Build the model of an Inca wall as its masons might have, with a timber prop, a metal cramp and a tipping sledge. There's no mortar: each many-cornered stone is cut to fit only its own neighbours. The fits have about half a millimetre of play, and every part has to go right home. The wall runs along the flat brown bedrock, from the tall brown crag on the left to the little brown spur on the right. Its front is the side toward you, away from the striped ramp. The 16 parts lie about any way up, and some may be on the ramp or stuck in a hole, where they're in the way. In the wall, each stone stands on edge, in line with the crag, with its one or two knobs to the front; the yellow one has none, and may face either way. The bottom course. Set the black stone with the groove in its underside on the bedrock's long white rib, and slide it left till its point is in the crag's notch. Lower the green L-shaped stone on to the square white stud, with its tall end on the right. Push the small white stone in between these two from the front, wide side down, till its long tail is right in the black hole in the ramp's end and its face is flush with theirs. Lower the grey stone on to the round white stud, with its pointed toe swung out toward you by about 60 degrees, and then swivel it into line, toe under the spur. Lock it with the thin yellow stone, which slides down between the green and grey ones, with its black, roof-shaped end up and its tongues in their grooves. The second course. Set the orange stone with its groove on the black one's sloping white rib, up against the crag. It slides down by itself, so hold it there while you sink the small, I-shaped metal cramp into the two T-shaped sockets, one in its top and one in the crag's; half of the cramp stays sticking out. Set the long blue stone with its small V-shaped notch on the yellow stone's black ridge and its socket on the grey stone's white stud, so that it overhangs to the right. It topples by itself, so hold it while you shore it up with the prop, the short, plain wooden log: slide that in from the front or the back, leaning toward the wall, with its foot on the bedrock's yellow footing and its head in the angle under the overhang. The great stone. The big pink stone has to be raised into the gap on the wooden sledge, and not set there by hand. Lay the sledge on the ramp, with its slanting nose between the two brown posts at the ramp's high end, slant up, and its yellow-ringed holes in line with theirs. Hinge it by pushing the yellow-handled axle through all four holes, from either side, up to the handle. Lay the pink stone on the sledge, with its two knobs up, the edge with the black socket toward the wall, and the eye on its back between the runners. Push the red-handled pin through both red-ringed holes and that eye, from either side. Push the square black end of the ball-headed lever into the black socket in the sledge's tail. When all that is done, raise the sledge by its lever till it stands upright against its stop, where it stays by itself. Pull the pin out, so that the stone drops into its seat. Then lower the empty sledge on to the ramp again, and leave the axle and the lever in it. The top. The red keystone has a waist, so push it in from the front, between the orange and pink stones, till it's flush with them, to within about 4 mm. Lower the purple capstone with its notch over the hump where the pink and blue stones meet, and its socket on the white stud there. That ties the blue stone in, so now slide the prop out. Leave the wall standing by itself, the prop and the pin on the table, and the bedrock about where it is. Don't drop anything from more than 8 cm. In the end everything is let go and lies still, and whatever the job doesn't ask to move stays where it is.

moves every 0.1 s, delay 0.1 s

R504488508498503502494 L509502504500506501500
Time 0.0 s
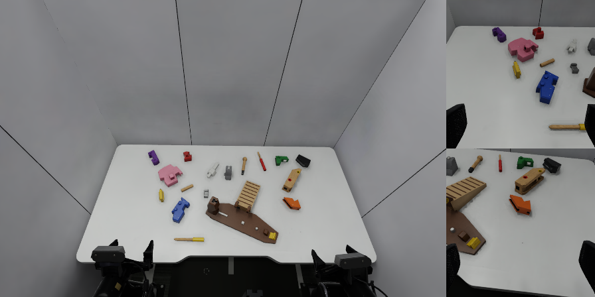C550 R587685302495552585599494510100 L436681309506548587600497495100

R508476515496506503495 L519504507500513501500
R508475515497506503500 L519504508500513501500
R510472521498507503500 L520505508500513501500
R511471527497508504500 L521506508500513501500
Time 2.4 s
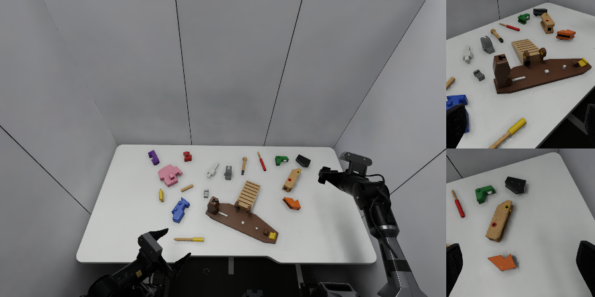C550 R601665356514573567596508472095 L469689311563544564571501430100

R506507544500505501500 L503502501
R505505533500504501500 L502501501
R505507533500503500500 L502501501
R505510536500504500500
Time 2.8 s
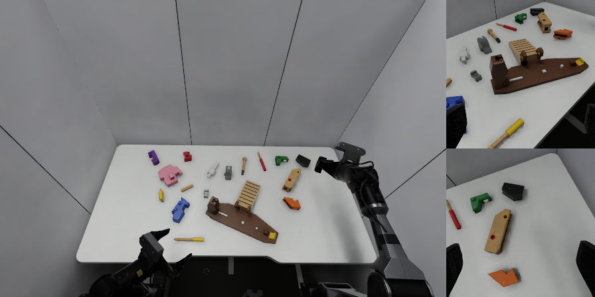C550 R602668366516575564594508467095 L469689310564544563570501429100

R506514541500505500500
R505510531500504500500
R504512531500503500500
R504514534500503500500
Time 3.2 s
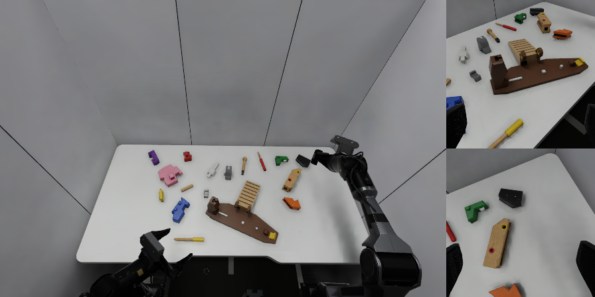C550 R604674378519577561592508462095 L470689311564544563570501429100

R504519539500504501500
R503514529
R503516528501503500500
R504518531501503500500
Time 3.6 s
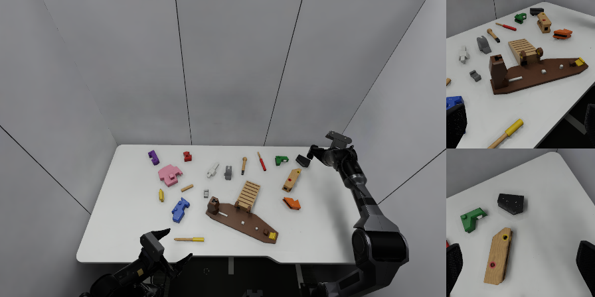C550 R605680387520579559591508458095 L470689311564544563570501429100

R504523536500503500500
R503517527
R503519525501502500500
R503522527501503500500
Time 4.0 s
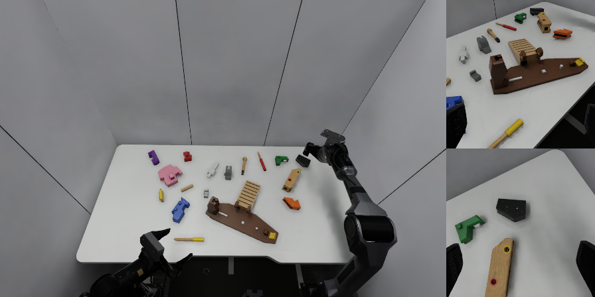C550 R606688396521580556589508455095 L470689311564544563570501429100

R503527532501503500500
R502520524
R502521523501502500500
R502524525501502500500
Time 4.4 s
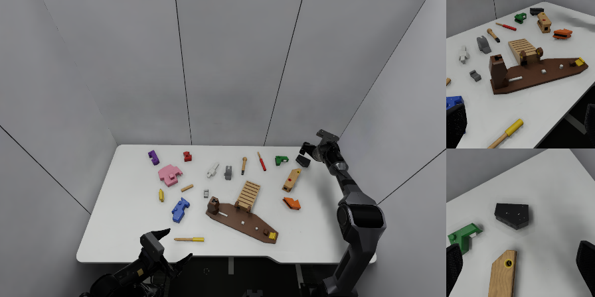C550 R607697404523581554588508452095 L470689311564544563570501429100

R502529528500503500500
R502523521
R501524519500502500500
R501526520
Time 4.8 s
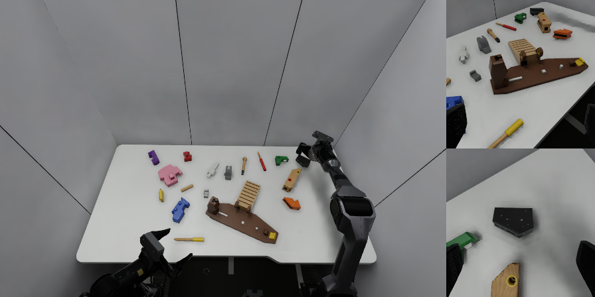C550 R608707410524582552586507449095 L470689311564544563570501429100

R501528521501502500500
R501524518
R501520515501502499500
R500515513
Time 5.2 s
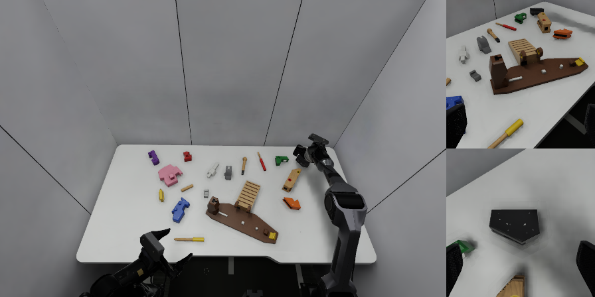C550 R608717415525583550585507447095 L470689311564544563570501429100

R500512512
R500510510502500500500
R500508509
R501506508
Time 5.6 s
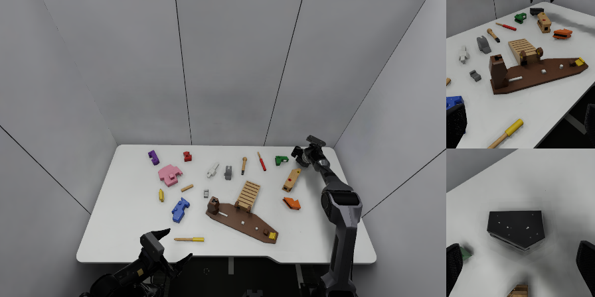C550 R608723417525583549584506446095 L470689311564544563570501429100

R501505508501501500500
R501505508
R502505507
R502505504
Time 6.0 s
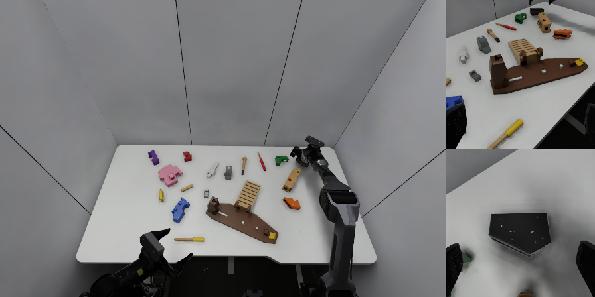C550 R608725419525583550584507446095 L470689311564544563570501429100

R502502503
R502499503
R502498503
R502498502
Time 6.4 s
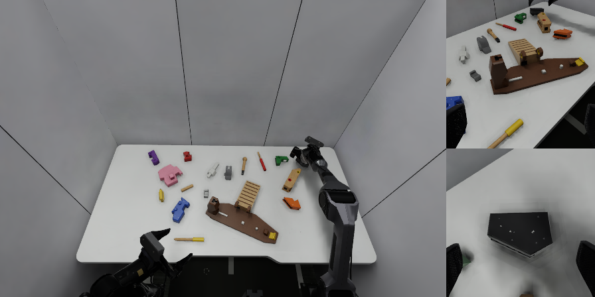C550 R608726419525583549584507446095 L470689311564544563570501429100

R502498502
R501499502
R501499502
hold
